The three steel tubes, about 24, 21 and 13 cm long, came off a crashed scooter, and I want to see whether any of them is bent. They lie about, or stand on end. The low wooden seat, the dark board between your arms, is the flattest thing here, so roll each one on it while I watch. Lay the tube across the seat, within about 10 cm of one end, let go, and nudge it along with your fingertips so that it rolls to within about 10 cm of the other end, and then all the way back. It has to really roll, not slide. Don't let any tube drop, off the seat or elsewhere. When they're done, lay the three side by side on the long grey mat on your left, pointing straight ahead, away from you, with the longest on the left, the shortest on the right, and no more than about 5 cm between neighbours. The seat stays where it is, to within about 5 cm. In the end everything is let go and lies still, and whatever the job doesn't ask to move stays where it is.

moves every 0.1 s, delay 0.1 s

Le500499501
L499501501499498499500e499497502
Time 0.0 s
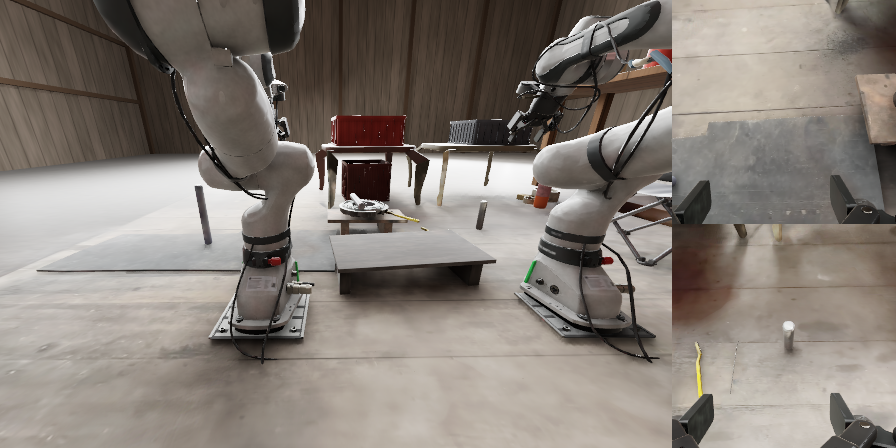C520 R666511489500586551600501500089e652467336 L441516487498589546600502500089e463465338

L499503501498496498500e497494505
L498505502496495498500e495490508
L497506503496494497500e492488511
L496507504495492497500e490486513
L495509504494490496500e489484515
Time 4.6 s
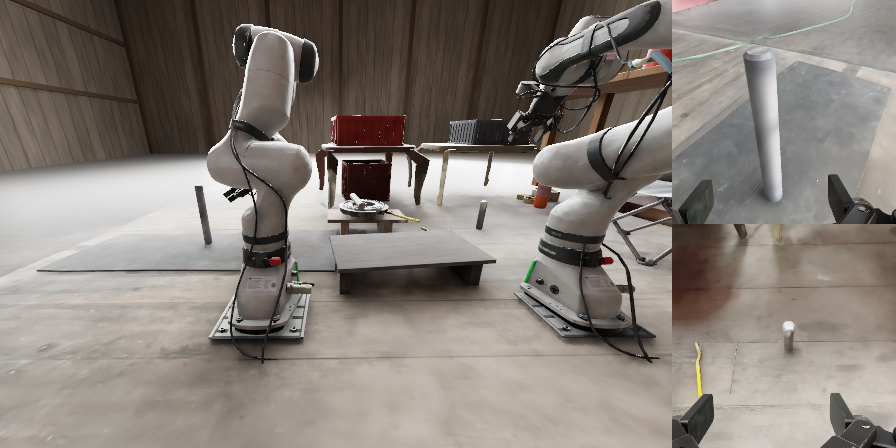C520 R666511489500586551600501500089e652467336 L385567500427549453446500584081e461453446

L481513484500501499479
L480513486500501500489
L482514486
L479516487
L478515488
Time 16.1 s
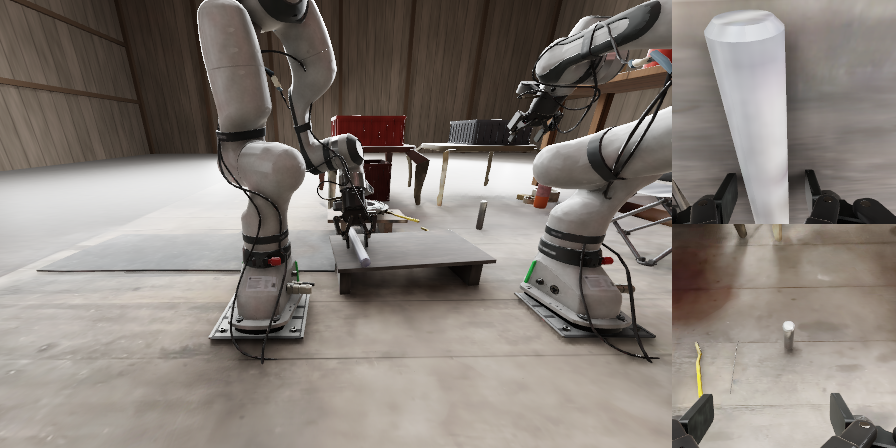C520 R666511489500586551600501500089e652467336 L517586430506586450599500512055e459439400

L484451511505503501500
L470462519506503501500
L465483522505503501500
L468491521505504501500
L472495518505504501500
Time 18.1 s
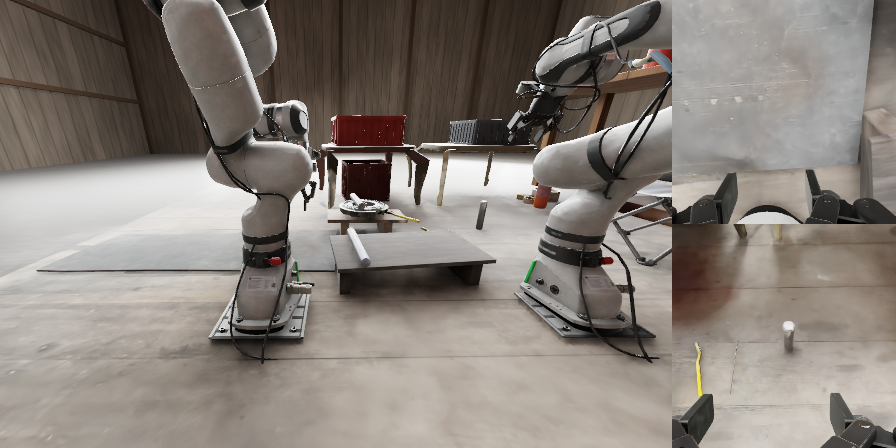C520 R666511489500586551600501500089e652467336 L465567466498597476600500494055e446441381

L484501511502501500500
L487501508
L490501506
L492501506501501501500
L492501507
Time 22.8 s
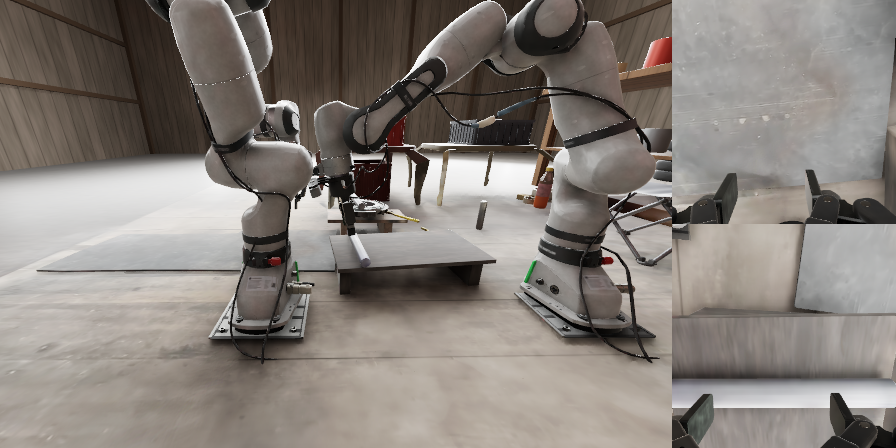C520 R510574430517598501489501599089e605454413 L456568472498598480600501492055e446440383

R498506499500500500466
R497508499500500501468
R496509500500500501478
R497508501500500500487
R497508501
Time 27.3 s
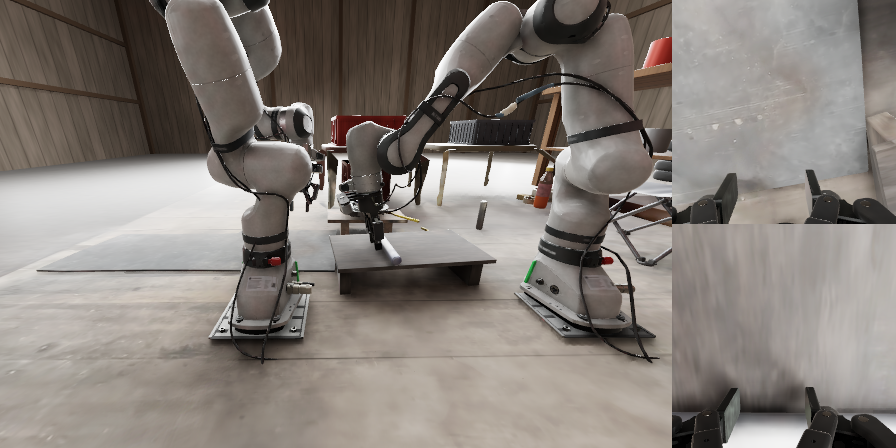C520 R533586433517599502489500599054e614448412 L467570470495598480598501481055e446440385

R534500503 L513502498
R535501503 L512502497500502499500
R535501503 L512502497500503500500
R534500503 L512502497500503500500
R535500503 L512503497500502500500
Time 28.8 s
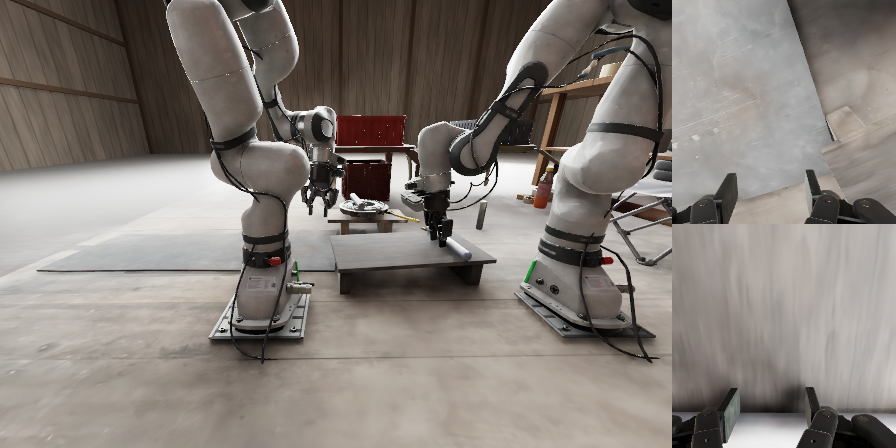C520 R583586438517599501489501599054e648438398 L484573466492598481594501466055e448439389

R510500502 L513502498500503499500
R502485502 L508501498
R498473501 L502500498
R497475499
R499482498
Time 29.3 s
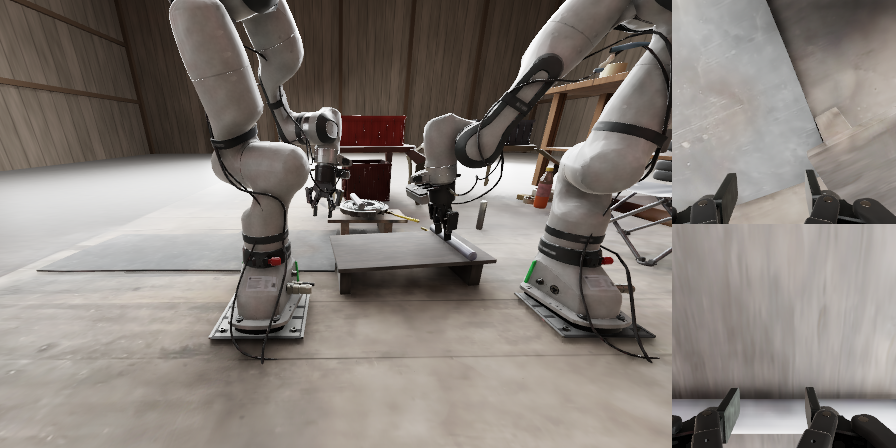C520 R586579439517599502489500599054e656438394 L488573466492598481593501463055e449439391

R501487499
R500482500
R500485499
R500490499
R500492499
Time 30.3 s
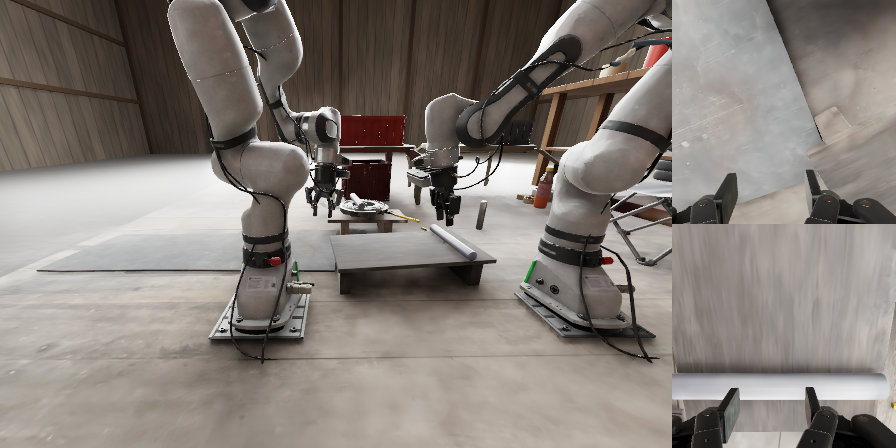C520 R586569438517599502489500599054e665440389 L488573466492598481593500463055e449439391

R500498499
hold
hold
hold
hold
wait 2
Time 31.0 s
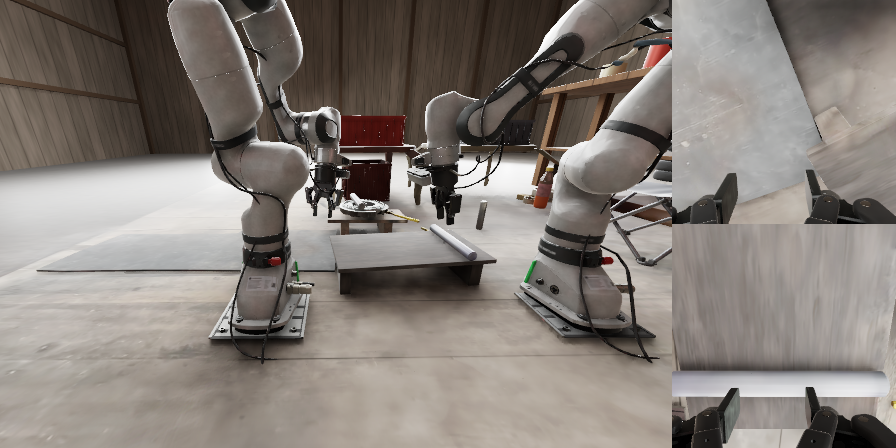C520 R586568438517599501489501599054e665440389 L488573466492598481593500463055e449439390

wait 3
R503499509e499500501
R512496535501501499500e496499504
R531493570502501498500e493498509
R556492596503501496500e492497514
R582492604503502494500e495498516
R607493598502503492500e497499516
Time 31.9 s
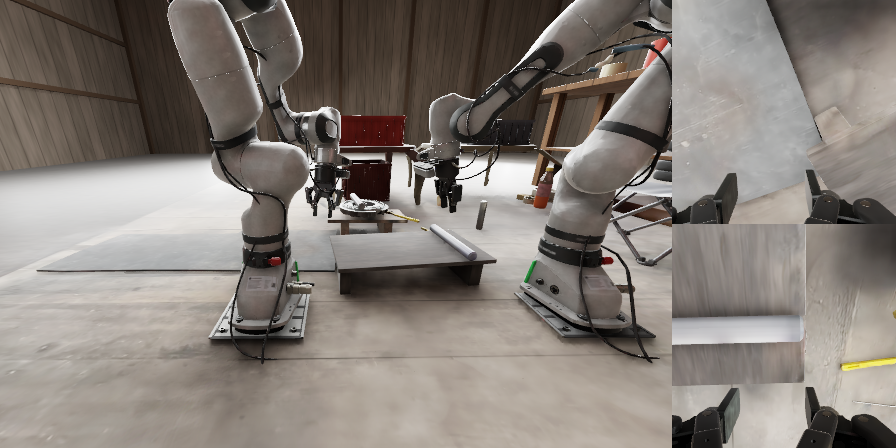C520 R603565468521598503491499600054e663439393 L488573466492598481593500463055e449439390

R624494581501503490500e499499515
R624495557500503490500e502500512
R603496533499502491500e504500508
R564497516499501494500e502500506
R523499506e500500503
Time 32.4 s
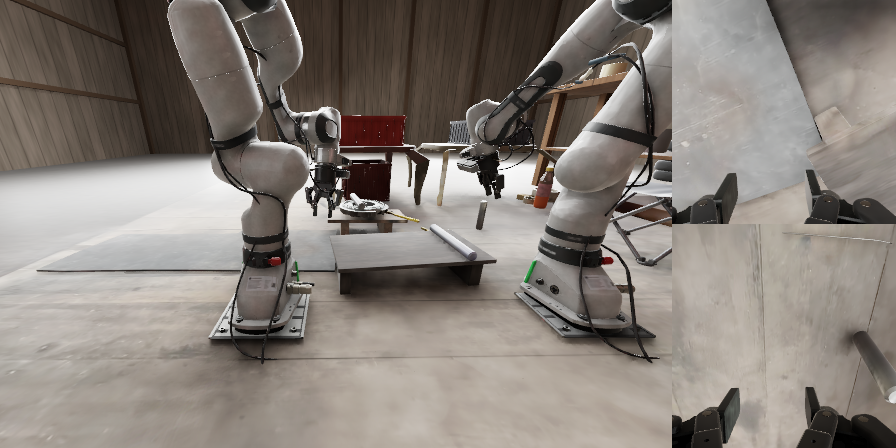C520 R663562500537593501497500600054e663439399 L488573466492598481593500463055e449439390

hold
hold
hold
hold
L504499502500501501500e502499504
L514496508500505501500e507499511
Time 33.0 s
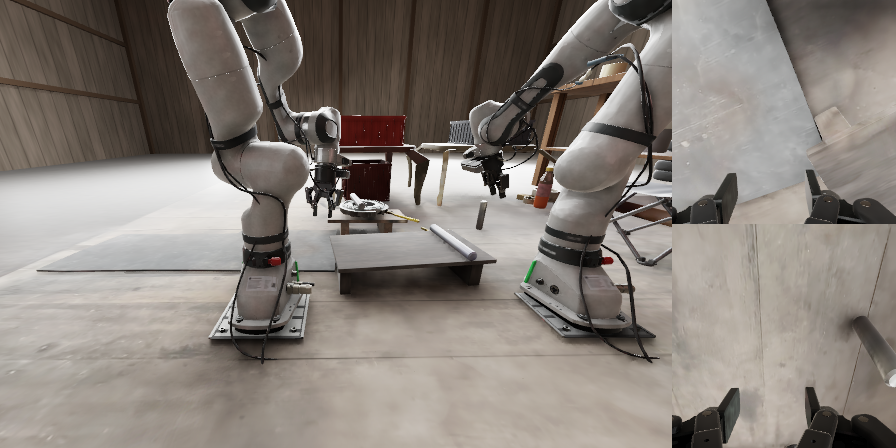C520 R663562501537593501497500600054e663439399 L488573466492598481593501463055e450439392

L531493516501510502500e514498522
L548491522501515502500e522498533
L564491522501520503500e529500539
L578492518501523502500e537503540
L592494509501524502500e544507538
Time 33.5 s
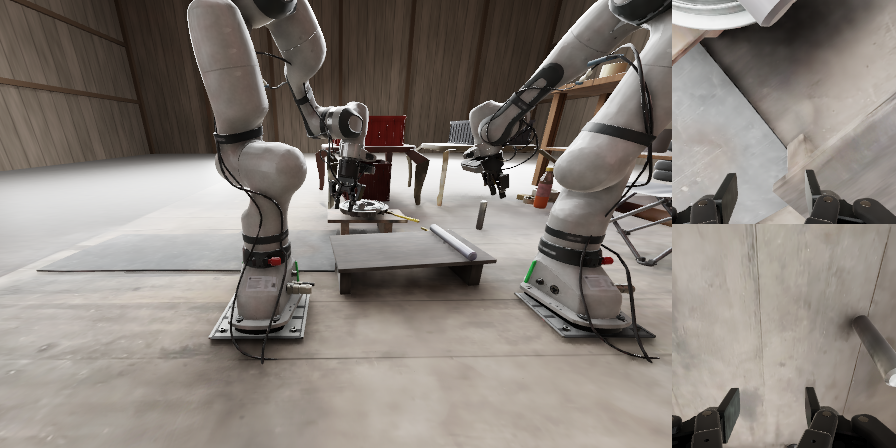C520 R663562501537593501497500600054e663439399 L511569474486598487579503439055e459439402

L602498497501525501500e550511535
L607501483500526501500e554516530
L607506470500526500500e556520522
L601509459500525500500e556524513
L590511452499522499500e551525507
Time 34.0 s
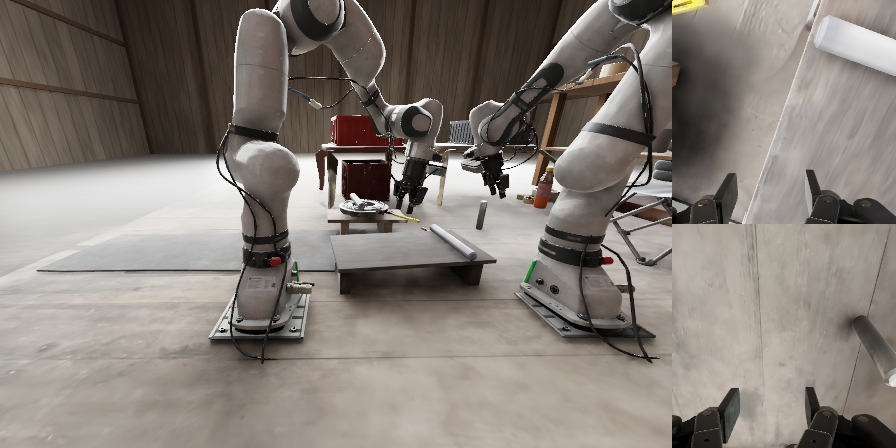C520 R663562501537593501497500600054e663439399 L565569464482598496541504409055e484445416

L575511451498519500500e545524503
L559510454499516500500e537522499
L542508464499511500500e527517497
L523505480500506500500e515510498
L508503496e506505500
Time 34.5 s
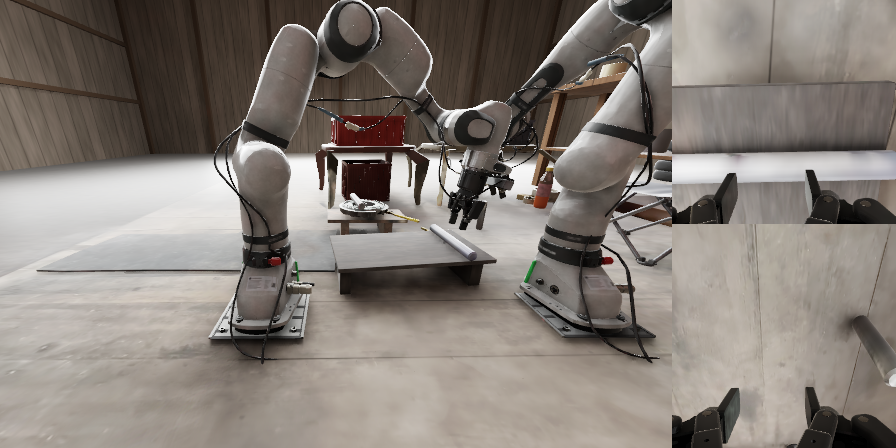C520 R663562501537593501497500600054e663439399 L598574439483598498512500401055e503456416

L501502502
L500502502
L500502501
L500502501
hold
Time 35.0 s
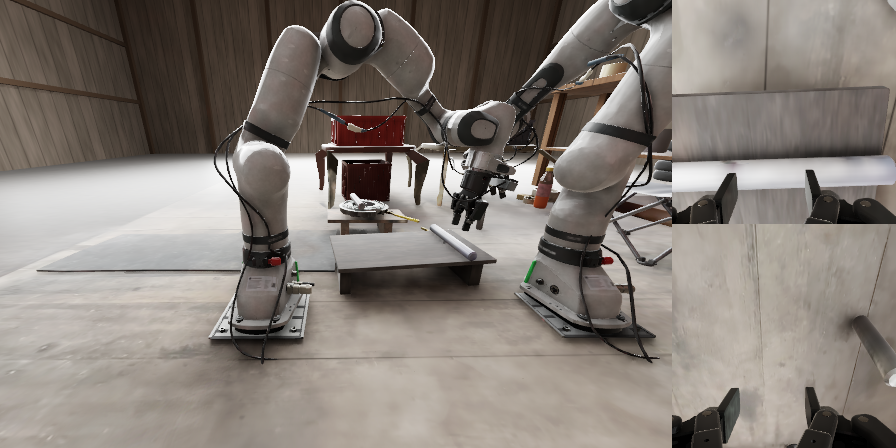C520 R663562501537593501497500600054e663439399 L598574439483598499511501401055e504457417

hold
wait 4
R498502504500500498500 L506514502
R496504508500500495500 L511528504
R495506511500500494500 L514536505499500499500
R494506512499500494500 L508523503
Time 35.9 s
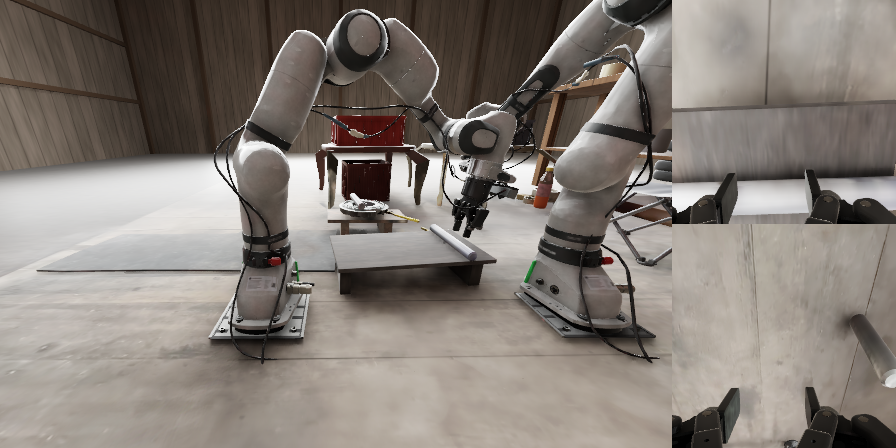C520 R662564503542591501497500600054e660439403 L602584440483598498512500401055e508460418

R496504511500501495500 L501510501
R495505511500501494500 L489502498
R495505511500500494500 L481502497
R495505511500500494505 L471499497
R495504511500501494505 L465497496
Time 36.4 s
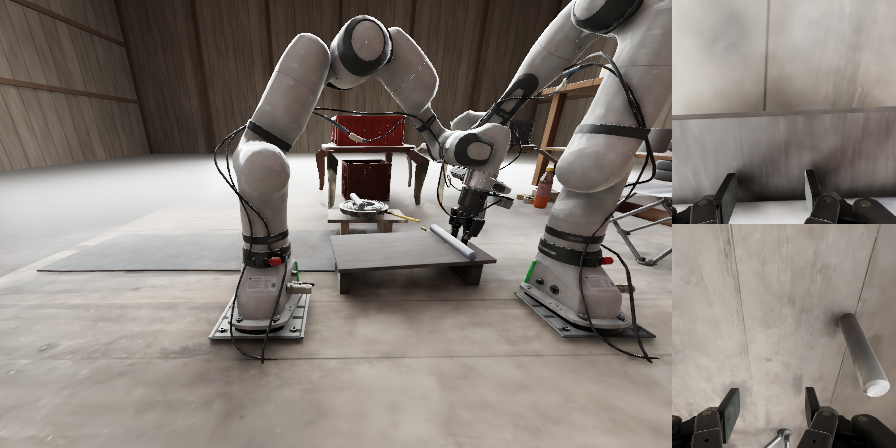C520 R660566508550587501497500600055e653439412 L598587440483599498512500401055e508461419

R495505511499501494500 L460500494
R495505511499500494500 L461501494
R495505511500501494500 L463500494
R495504510500501494500 L465499495
R495505511500500494500 L463499494
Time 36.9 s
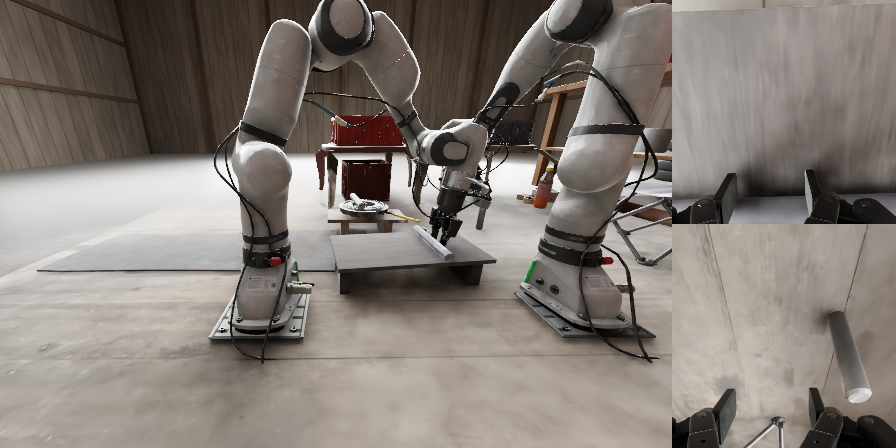C520 R657569513559581501498500600060e644441421 L578587438483599499512501401055e496451415

R495505512500500494500 L463500494
R495505511500500494500 L463500494
R495504511500501494500 L462500495
R495504511500501494500 L463500495
R495504510500501494500 L464499495
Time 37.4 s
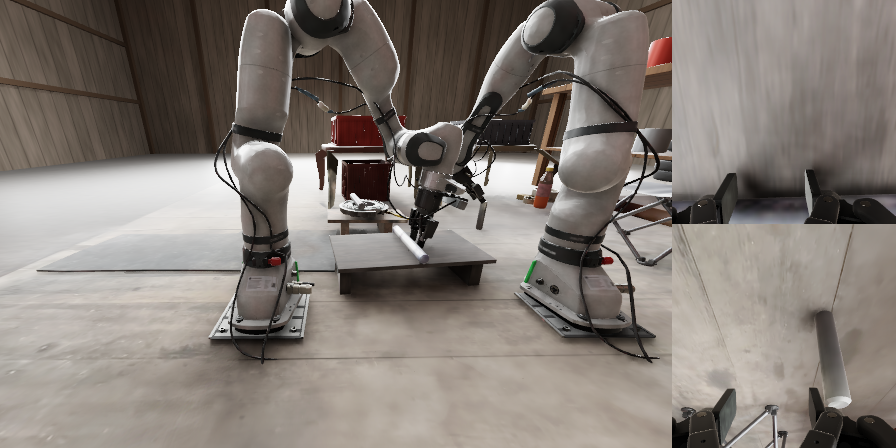C520 R655571518567575501498500600060e636445429 L560587436483599498512500401055e484444410

R494505511500500494505 L463499495
R494505511500500494505 L462500495
R495505511500501494500 L463501495
R495504511500501494500 L463501494
R494505511500500494500 L464500495
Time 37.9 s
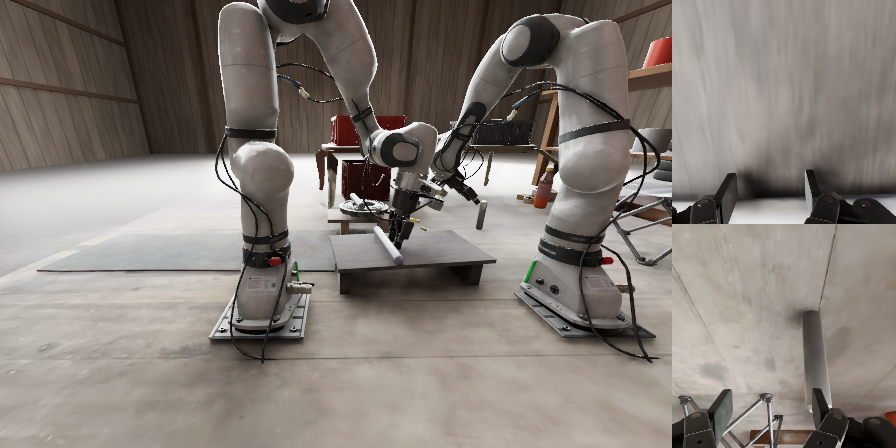C520 R652574523573568501499500600065e629450435 L544587434483599498511500401055e474440405

R494505510500500494500 L463499495
R495505510500501494500 L465500496
R495504511500501494500 L469500496
R494504511499501494500 L475500497
R493505510499500494500 L478500497
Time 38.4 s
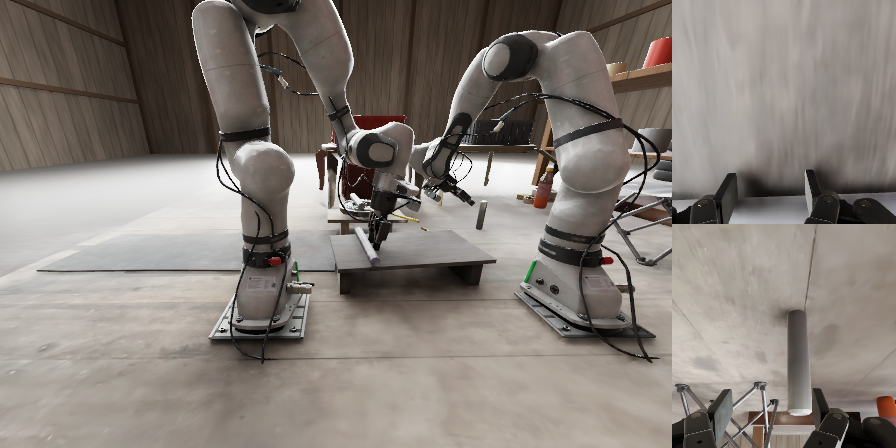C520 R650576528580560500499500600065e622456441 L528587432483599498511500401055e462438399

R493505510500501495500 L485500498
R494505510500501495500 L489500498
R496503507500501496505 L495494499
R496503505500500497505 L498490499
R497501502 L499488499
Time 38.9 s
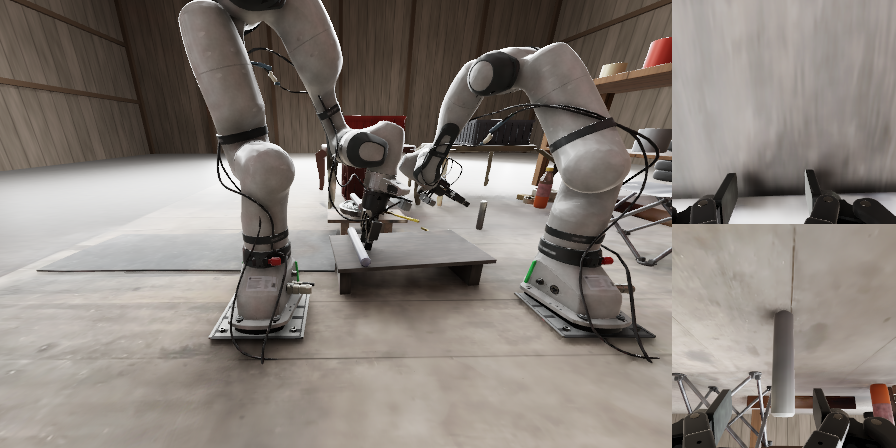C520 R648579533584554500500500600068e616463446 L523586432484599499511501401055e456438396

R498500502500500498500 L500490499
R499501503 L499492499
R498502503500501498500 L499493499
R498501503 L499493498
R498501502499501498500 L500492498
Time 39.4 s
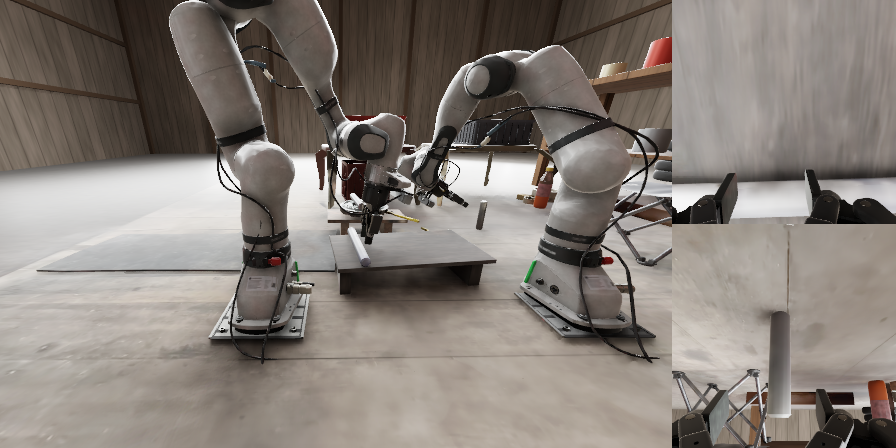C520 R647579534586552500500500600070e614464447 L523581432483599499511501401055e452438394

R498501501 L500495499
L499498499
L498501499
L499501499
hold
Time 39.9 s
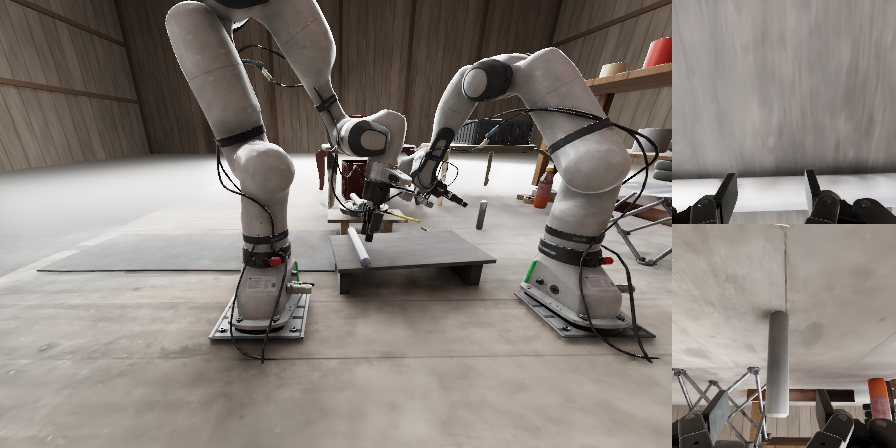C520 R647579534586550500500500600070e614466448 L523579432483599499511501401055e451438393

hold
hold
hold
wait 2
R514507500500500500486 L495499499496499497500
R527514500500500500486 L490498498492499494500
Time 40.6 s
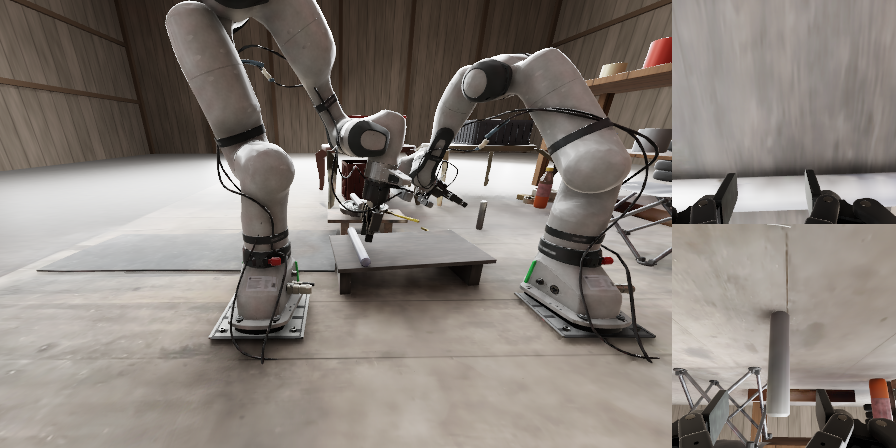C520 R647580534587550499501501600069e614466448 L523580431484599497512499401055e450438393

R527515501501499501489 L489498498492500493500
R525514501 L490498497493500493500
R525513500 L491498497491499493500
R524514500 L491498499492499494500
R525516502 L495498499498482501500
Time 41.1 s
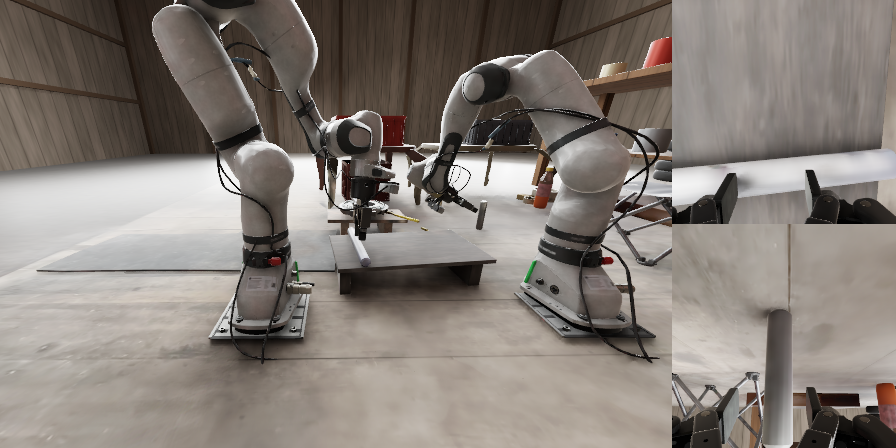C520 R663588534586551499501501600056e616467451 L517579431497598481512481403055e443439392

R525515501 L500499498502464507500
R523514500 L501499499502470507500
R515510501 L500499500501465507500
R505504501 L500499500501454509500
R502502500500499500489 L500500500502450511500
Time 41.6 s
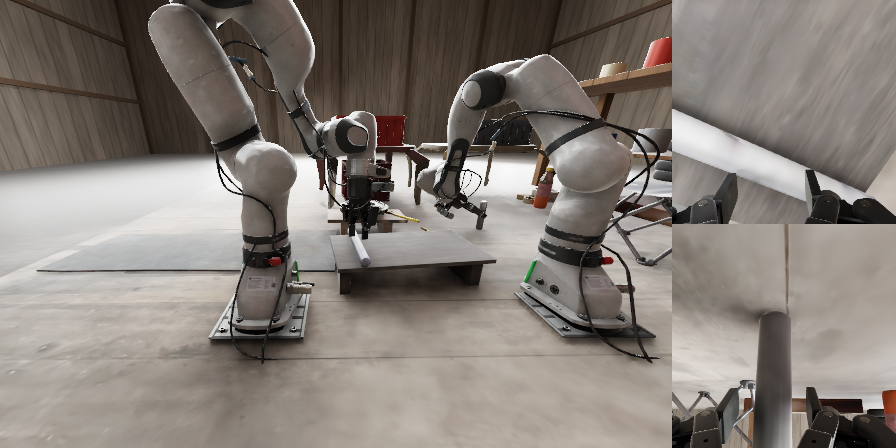C520 R671593534586551499501500600056e618469454 L517579431497598480568487428055e443440389

R502502500500499500489 L500499499502450511500
R501501501500500500460 L500499500502450511500
R500501501500500500460 L500499500502450511500
R500501500500500500460 L500511500502473506500
R500501499500500500465 L501523499501495502500
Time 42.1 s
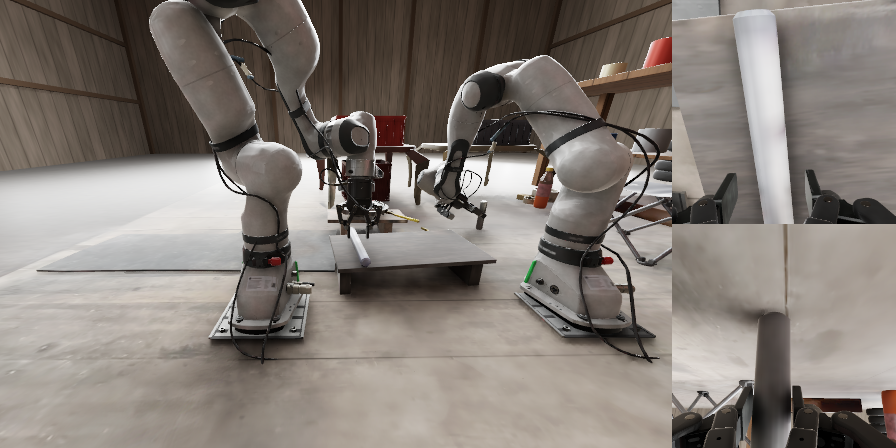C520 R672593534586550500500501600032e618470455 L517579431497598480600505508055e447440385

R500501499500500500471 L501524500500500500490
R500501499500500500471 L501515501500500500490
R500486500500500500471 L502502501500500499460
R500471500 L500500499500500500460
R500466500 L500500499500500500460
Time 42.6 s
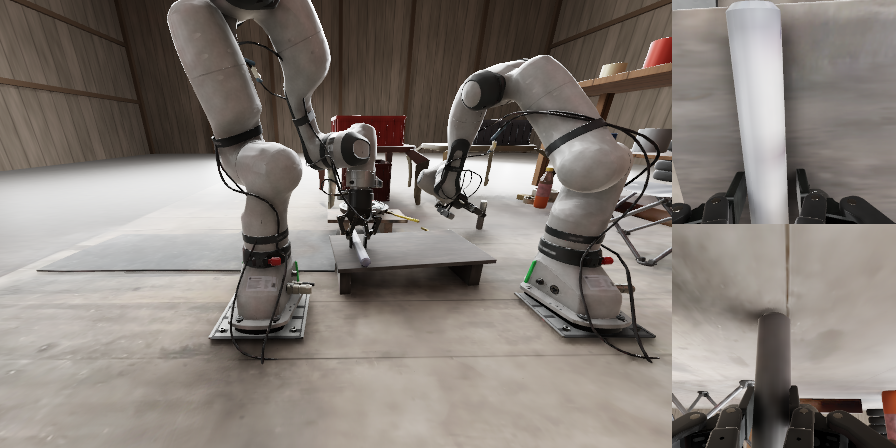C520 R671591534586551499500501600029e618468454 L517587431496598480599506511037e453438391

R501464501 L500500500500500500467
R501466500 L500500500500500500470
R502460501501500499490 L500500500500500500470
R500458500503502502490 L500500500500500500470
R499462498504504505490
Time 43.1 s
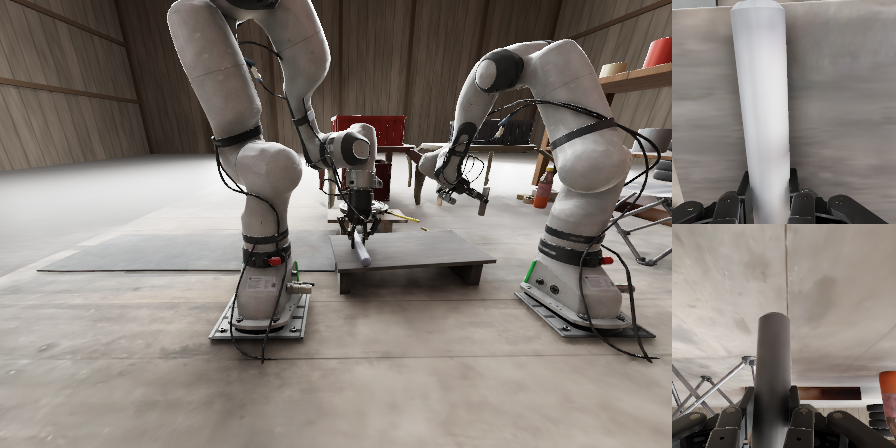C520 R671574534585552500501499600029e624459446 L517587430496598480599506511029e452439390

R495463495505506506490 L495484506
R492462494506507506490 L489468512500501499490
R486466489506507506490 L482469521e475507468
R482471485507507507490 L479483523501502499490e490505480
R481473484507507507490 L479498522
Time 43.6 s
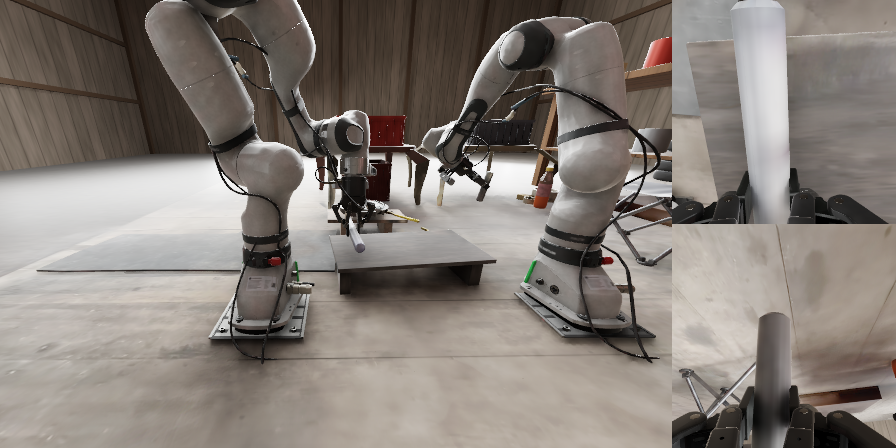C520 R667558531578562497513489599029e632449435 L512578436497598480599504510029e445440382

R478479482506506507490 L481497523
R475485480506507507490 L481495525
R474489479506506506490 L479497524500501500490
R474491479505506505490 L478498523
R474494479505506505490 L478498522500501499490
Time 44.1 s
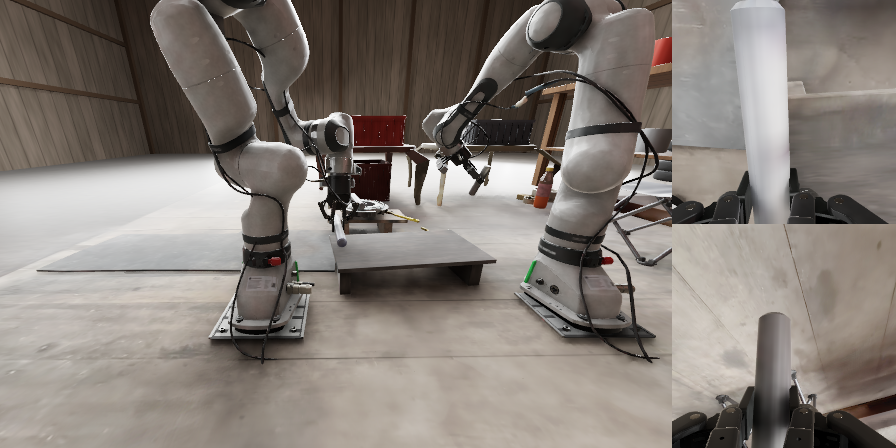C520 R654550521569572496526480594029e639443424 L501579447497598481600505508029e447440383

R473497479505505505490 L477497522
R473497479505504506490 L476498520500501499490
R474497478505505506490 L475498520
R474498479505505505490 L475498520500501500490
R472498480505505505490 L474498519501502500490
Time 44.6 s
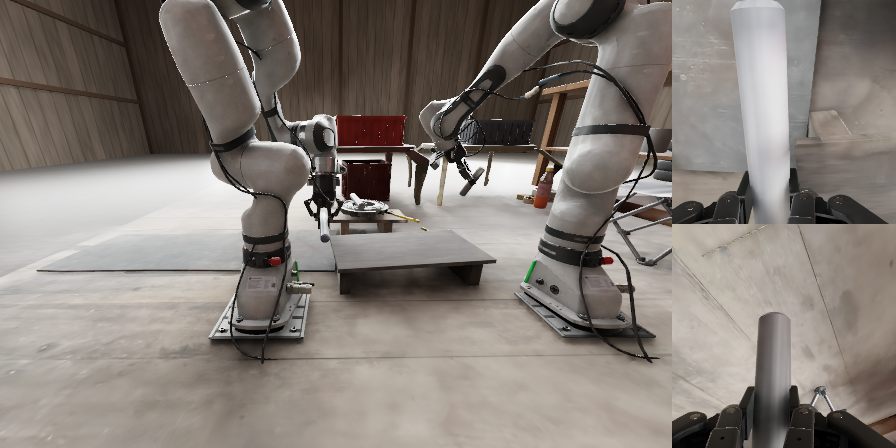C520 R640550510560580497538475589029e644440416 L488580456498598480600503507029e448440385

R472498479505505506490 L473498517
R473497480505505506490 L473498516
R474498479505505505490 L472498516500501499490
R472499479505505505490 L472498516
R472499480505505505490 L471498516
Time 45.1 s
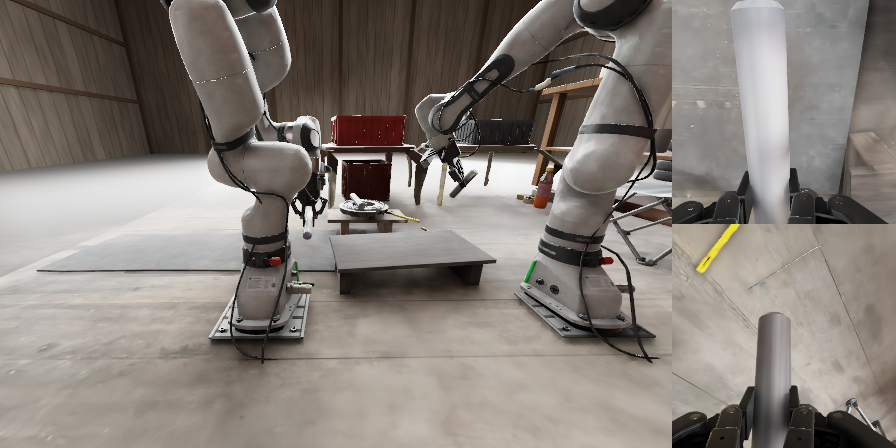C520 R625551499552585499548472583029e648439410 L474580463499598481600502505029e449439388

R473498480505505506490 L471498515500502500490
R472498480505505506490 L471498515
R472498479505504506490 L471498514
R472499479505505505490 L470498514
R472499479505505506490 L471498514501501500490
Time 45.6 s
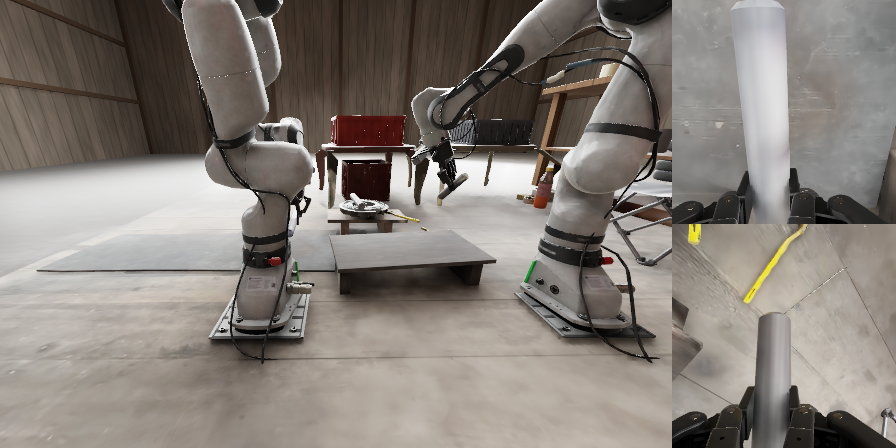C520 R611551488543590502558470575029e652438405 L460581469499598480600501504029e449439392

R473498480505505506490 L471498514
R473498479505505506490 L471501513500502499490
R473498480505505505490 L471504513
R473499482505504505490 L473505513
R483498489503502504490 L483501509
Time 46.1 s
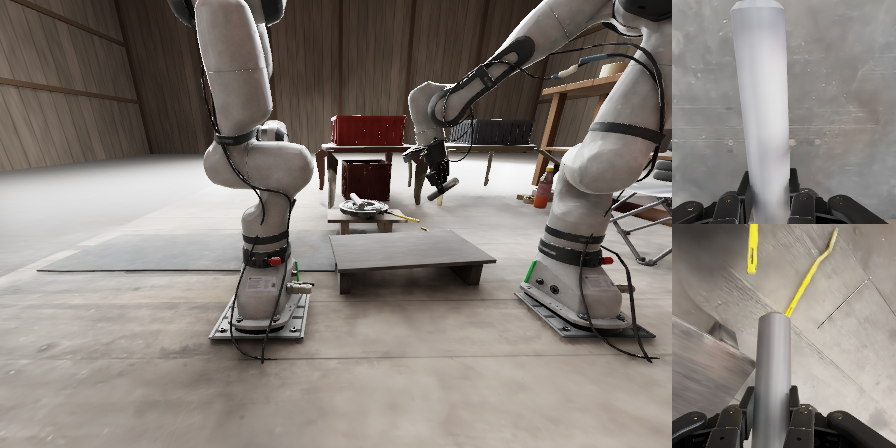C520 R596552478535593507568470567029e655438401 L445583475500598480600500502029e449438399

R488498491502502503490 L491503506
R489497492502503503490 L493507505
R485497490502502503490 L492510505
R488497492502502503490 L494507505
R492497495502502502490 L496503505
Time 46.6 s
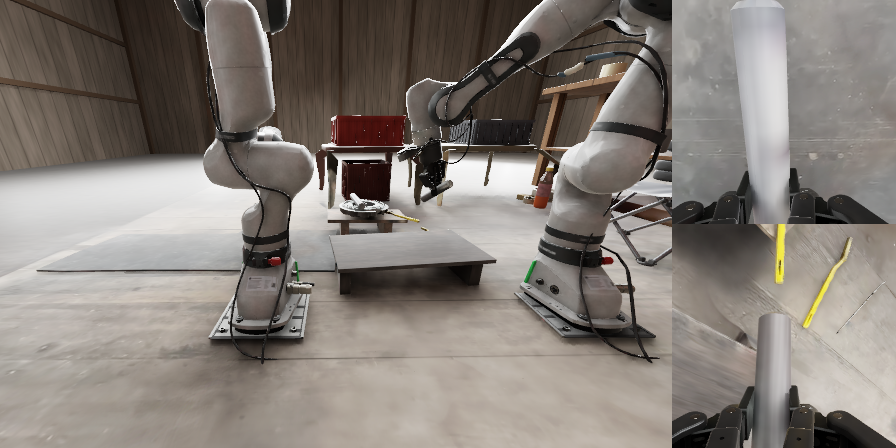C520 R589552472530595510572471562029e655438400 L440589477500598480600501501029e450439407

R492497495 L496502504
R493497495501501501490 L496502504
R493497496501501502490 L496502504
R493497497501501502490 L496502504
R493497496 L496501504
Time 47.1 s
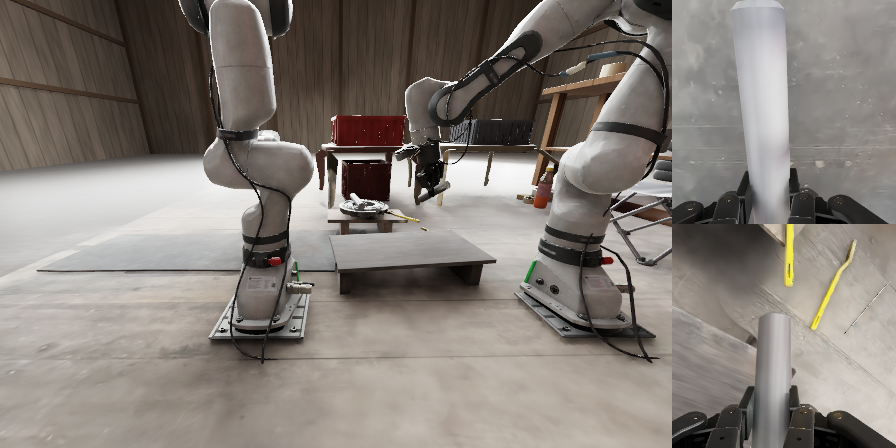C520 R586553470528595511574471561029e656438399 L438591478500598480600501501029e450439410

R496497498 L498499503
R498497500 L499497503
R499497501 L500497503
R499497501 L500497503
R499497501 L499497503
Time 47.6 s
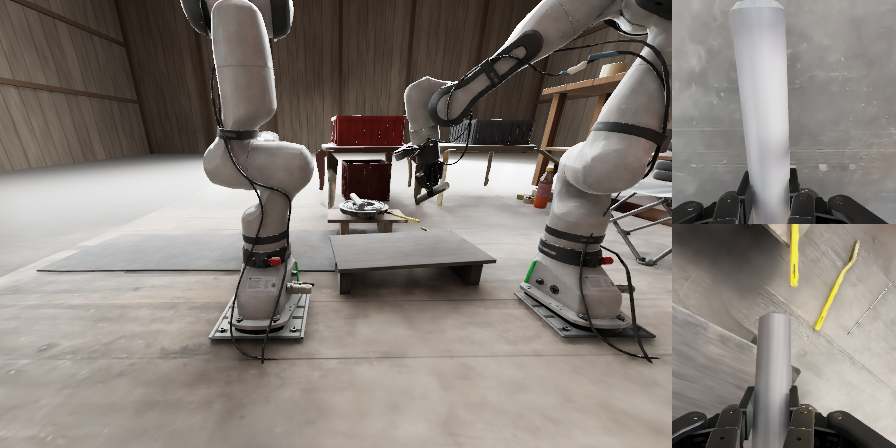C520 R585552469528595511574471560029e656438399 L438592478500598481600500501029e450439412

R499497501 L500497501
hold
hold
hold
hold
